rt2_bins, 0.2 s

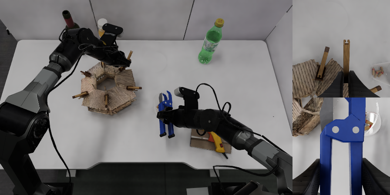R 257 -79 137, 34 52 -79, 3 -84 -54, 47. L 435 71 198, 23 -47 -85, -55 -78 28, 6. Camera -5 -8 859, 42 0 -91, 1 -100 0

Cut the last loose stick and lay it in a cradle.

0 128 128 128 128 128 128 135 133 145 129 147 115 109 255
